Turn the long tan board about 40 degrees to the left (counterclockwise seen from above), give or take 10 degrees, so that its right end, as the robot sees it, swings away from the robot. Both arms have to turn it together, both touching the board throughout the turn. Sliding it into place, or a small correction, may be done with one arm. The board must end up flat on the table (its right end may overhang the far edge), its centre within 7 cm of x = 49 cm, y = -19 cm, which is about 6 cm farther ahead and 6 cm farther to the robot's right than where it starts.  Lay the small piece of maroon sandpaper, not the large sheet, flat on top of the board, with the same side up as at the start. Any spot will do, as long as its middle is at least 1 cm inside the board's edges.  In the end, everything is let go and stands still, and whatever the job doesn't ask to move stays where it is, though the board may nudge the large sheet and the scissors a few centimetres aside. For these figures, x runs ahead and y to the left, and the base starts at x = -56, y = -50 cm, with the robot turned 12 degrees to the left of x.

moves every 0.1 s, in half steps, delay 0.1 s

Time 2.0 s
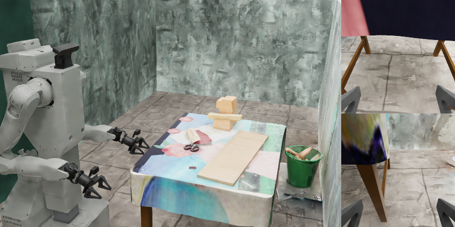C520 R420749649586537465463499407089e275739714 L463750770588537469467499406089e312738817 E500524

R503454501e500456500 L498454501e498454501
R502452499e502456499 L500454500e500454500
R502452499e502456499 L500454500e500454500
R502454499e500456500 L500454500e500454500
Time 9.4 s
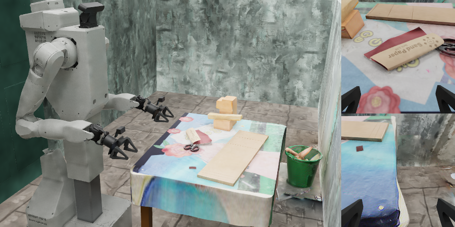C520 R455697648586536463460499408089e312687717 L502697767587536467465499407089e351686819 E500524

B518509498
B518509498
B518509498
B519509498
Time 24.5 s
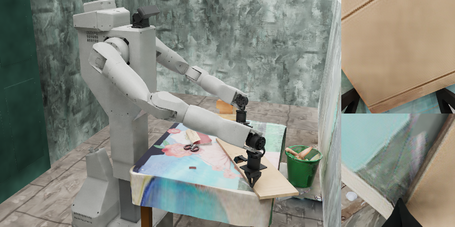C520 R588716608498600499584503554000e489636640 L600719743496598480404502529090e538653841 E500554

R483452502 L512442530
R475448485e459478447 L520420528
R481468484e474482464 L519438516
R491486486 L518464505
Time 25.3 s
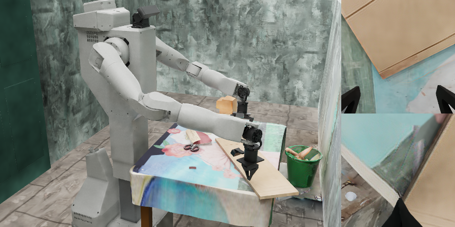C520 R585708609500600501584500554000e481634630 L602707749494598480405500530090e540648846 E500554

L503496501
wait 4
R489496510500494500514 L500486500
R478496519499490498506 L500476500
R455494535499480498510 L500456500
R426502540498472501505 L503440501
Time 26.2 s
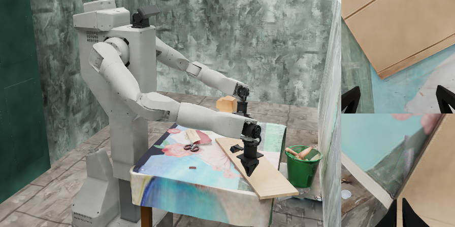C520 R585705615502600501580497559007e477634627 L600706748493598480405499530090e540647846 E500554

R402502549498468501516 L510442502
R395502559498466501513 L512454501
R392500567497464499518 L505476502
R392498567497464499513e409484453 L501490502
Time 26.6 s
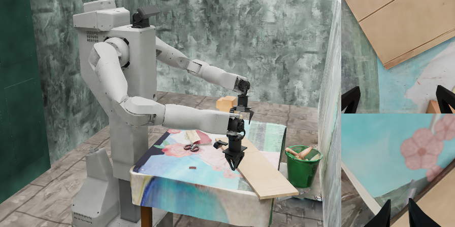C520 R569703627504600501565497576024e460635617 L602697749494598480404500529090e541644847 E500554

R393498569498464501518e418478457 L501496502
R399492566497466499513 L499496503
R403488566496466497511 L499496503
R400490570497464499506
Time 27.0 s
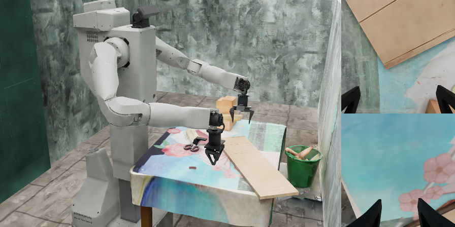C520 R549702642505600499544498590045e445633609 L602697749494598480404500530090e541644847 E500554

R403498566498464501500
R407504564500464500500
R429520547500468500500
R448538529498474501500e479488492
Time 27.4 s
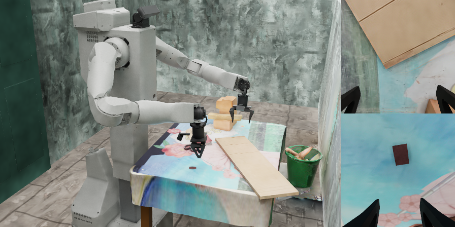C520 R533701656507600500519499598049e434632606 L601697749494598480404500530090e541644847 E500554

R470542512498482501500e497484493
R487528502498486501500
R511498490498494496500
R509492491
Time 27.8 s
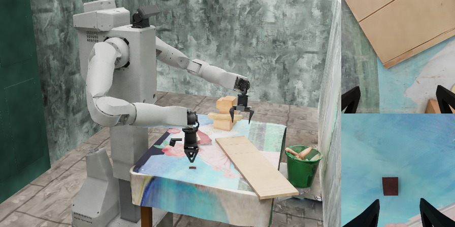C520 R526710660506600501506499600049e432631606 L601697749494598480404500530090e541644847 E500554

R500498496
hold
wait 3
R497514495
R496528491
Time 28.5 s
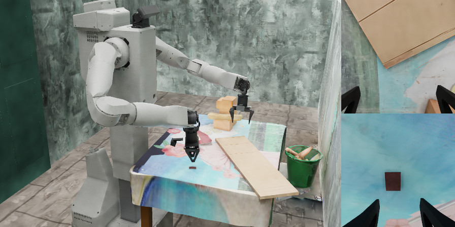C520 R527709660507600501506499600049e432631606 L601697749494598480404500530090e541644847 E500554

R494524492
R490526498e509484496
R492524502e513480494
R500516496
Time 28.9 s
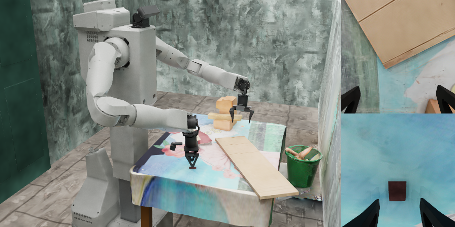C520 R524716659505600501506498600049e432631605 L601697749494598480404500530090e541644847 E500554

R515502490
R508506498
R500508504
R499510503
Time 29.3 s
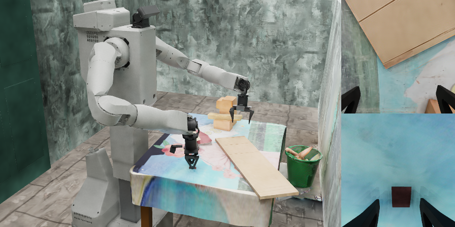C520 R526717657507600500506500600049e433630605 L601697749494598480404500530090e541644847 E500554

R499512503e509494500
R499512503e509494500
R497506504
hold
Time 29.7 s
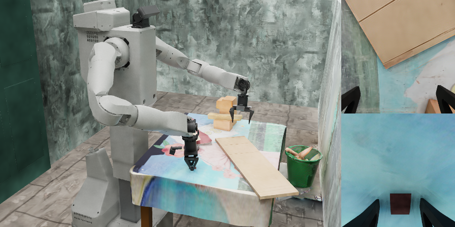C520 R525719657507600500506499600049e433630605 L601697749494598480404500530090e541644847 E500554

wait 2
R499500503500500500495
R499500503500500500495
R499500503500500500495
R499498503500500500495
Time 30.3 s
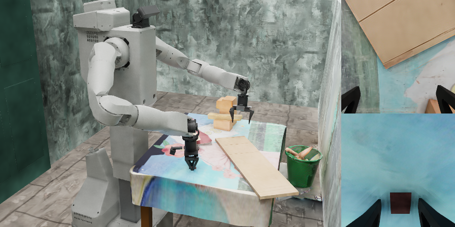C520 R526719657507600500506500600044e433630605 L601697749494598480404500530090e541644847 E500554

R499498503500500500495
R499498503501500502495
R498500501501500502495
R500498500500500500495
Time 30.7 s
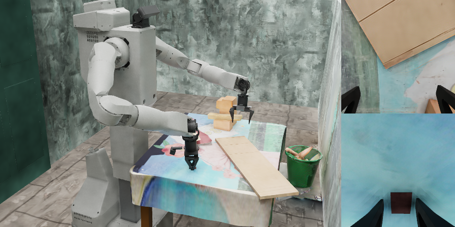C520 R526719657507600500506500600037e434630605 L601697749494598480404500530090e541644847 E500554

R498498501
hold
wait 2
R500498500500500500495
R500498500500500500495
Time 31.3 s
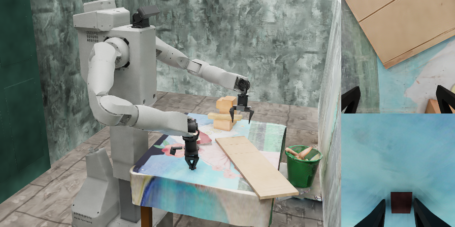C520 R526719657507600499506500600033e434630605 L601697749494598480404500530090e541644847 E500554

R500498500500500500495
R500498500500500500495
R500498500500500500495
R500498500500500500495
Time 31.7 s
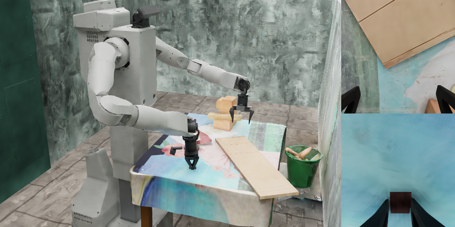C520 R526719657507600500506500600025e434630605 L601697749494598480404500530090e541644847 E500554

R500498500500500500495
R500498500500500500495
R500498500500500500495
R500498500500500500508
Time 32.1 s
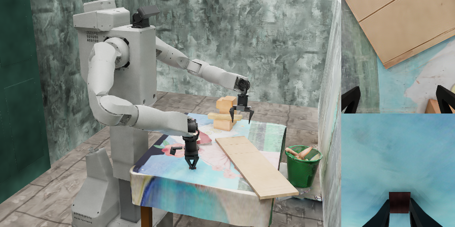C520 R526719657507600500506500600023e434630605 L601697749494598480404500530090e541644847 E500554

hold
hold
R500490500
R500484500
R499470498
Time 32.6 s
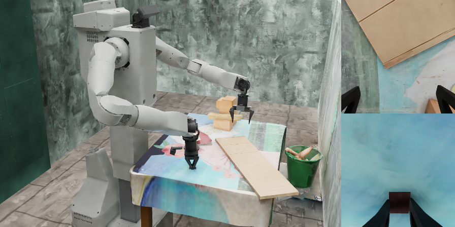C520 R526719657507600500506500600023e434630605 L601697749494598480404500530090e541644847 E500554

R503456496
R505458491
R506466488
R503480492
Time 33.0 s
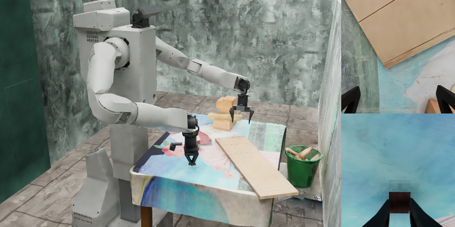C520 R525714658506600501506499600023e433628604 L601697749494598480404500530090e541644847 E500554

R502488495
R502492495
R502492495
R502492495
R502492495
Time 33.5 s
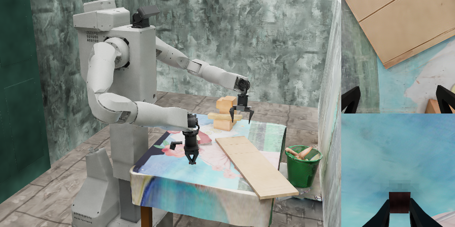C520 R526713658506600501506499600023e433627604 L601697749494598480404500530090e541644847 E500554

R503494496
R501496497
hold
hold
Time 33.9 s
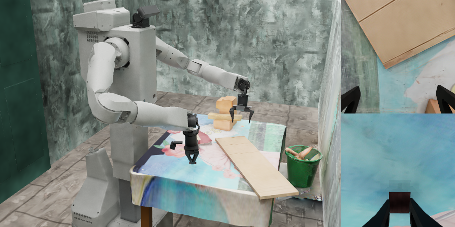C520 R526712657507600500506499600023e434627604 L601697749494598480404500530090e541644847 E500554

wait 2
R516496501500508500500
R533494504500518500500
R568490512502530499500
R595486519501538497500
R617486526499542498500
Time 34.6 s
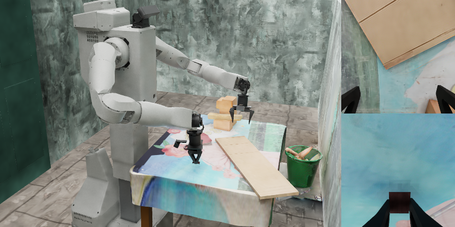C520 R533711657505600499523499597023e439628606 L601697748494598480405500530090e542644847 E500554

R624488531499542498500
R628494531502544499500
R624496531502542499500
R579498522500526500500e564524545
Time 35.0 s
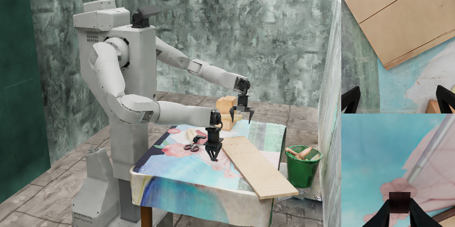C520 R556710661505600497552499585023e458632614 L601697748494598480405500530090e542644847 E500554

R576500523500526500500e559524549
R549502514502520499500
R563514516500526500500
R544510519501518502500
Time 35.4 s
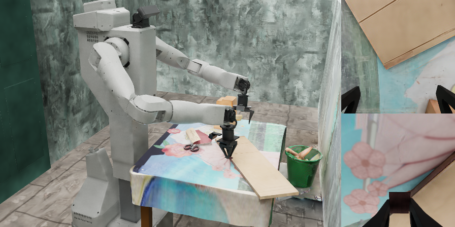C520 R572708663506600496567499574023e471635623 L601697748494598480405500530090e542644847 E500554

R570506522501524502500
R586500527502528499500
R570500522500522500500
R559502525500510500500
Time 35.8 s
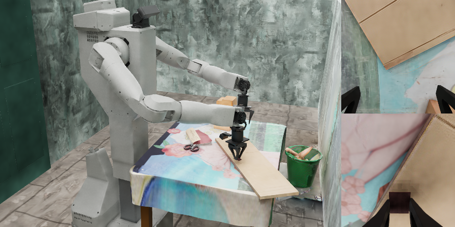C520 R584710664504600495579500561023e480637632 L601697748494598480405500530090e542644847 E500554

R561504522502508499500
R548514508500508500500
R528518511
R510518511
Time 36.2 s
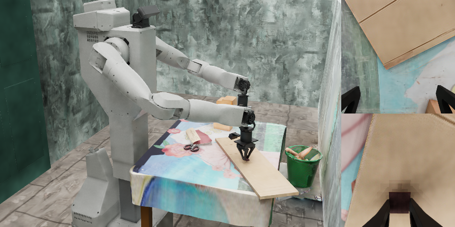C520 R594712667503600495583500556023e489638641 L601697748494598480405500530090e542644847 E500554

R503516505
R498514501
R497512499
R496510502
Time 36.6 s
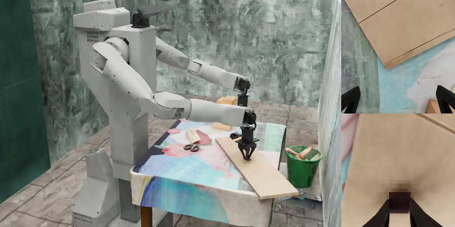C520 R595712668504600496583499557023e490638643 L601697748494598480405500530090e542644847 E500554

R496508502
R496508502
R496508502
R496508502
R496504502
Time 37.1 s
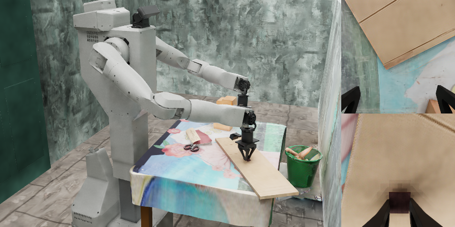C520 R595713668504600496582499557023e490638643 L601697748494598480405500530090e542644847 E500554

hold
hold
hold
R502498499499500498523
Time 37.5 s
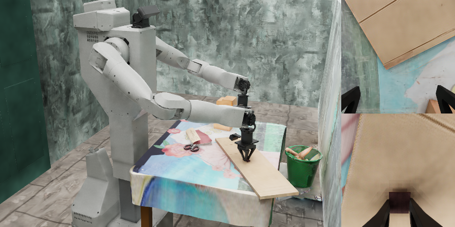C520 R595714668503600496582500557023e490638643 L601697748494598480405500530090e542644847 E500554

R502498499500500500523
R500498500500500500513
hold
hold
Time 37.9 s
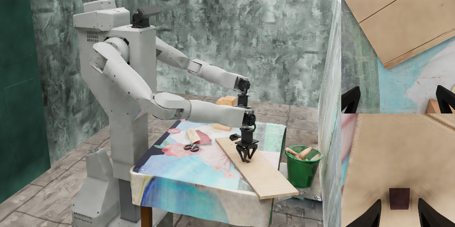C520 R595714668504600495582499557044e490638642 L601697748494598480405500530090e542644847 E500554

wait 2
R498484501
R497470499
R489440496500500500508
R479420493500502500508
R470406483501502497513
R460410477500502496510
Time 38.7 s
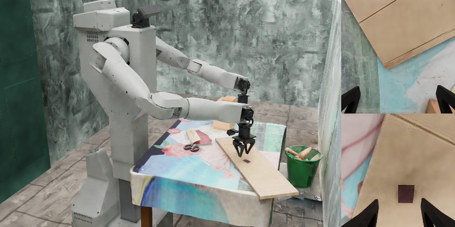C520 R590705669503600495582501557053e487636638 L601697748494598480405500530090e542644847 E500554

R461440479499500498514
R469462482500500500510
R486480494500502500506
R495490498
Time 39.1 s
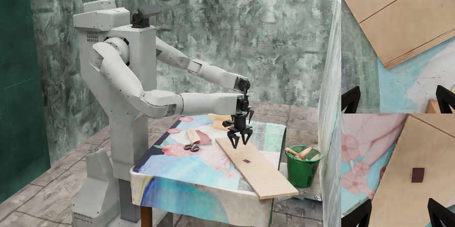C520 R584694665504600495582500557068e481632629 L601697748494598480405500530090e542644847 E500554

R501494502
R501494502
R503494501
R501496502
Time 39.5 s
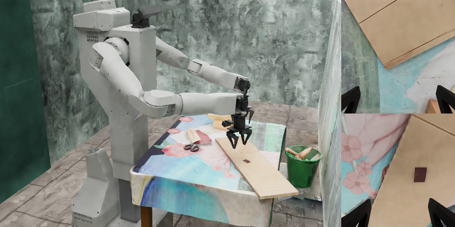C520 R584694665504600495583500556069e480632629 L601697748494598480405500530090e542644847 E500554

hold
hold
hold
hold
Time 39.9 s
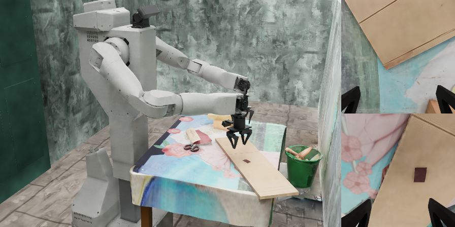C520 R584694665504600495583500556069e480632629 L601697748494598480405500530090e542644847 E500554

hold
hold
hold
hold
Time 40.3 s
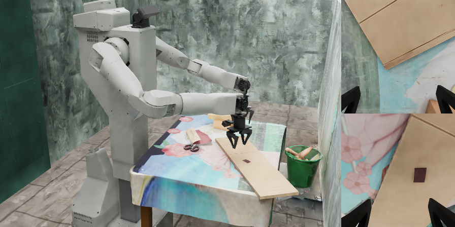C520 R584694665504600495583500556069e481632629 L601697748494598480405500530090e542644847 E500554

hold
hold
hold
hold
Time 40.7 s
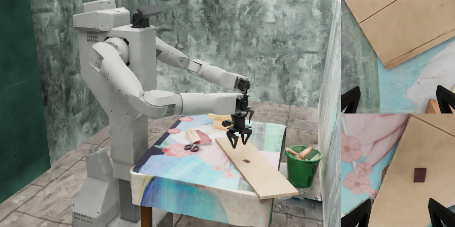C520 R584694665504600495583500556069e481632629 L601697748494598480405500530090e542644847 E500554

done
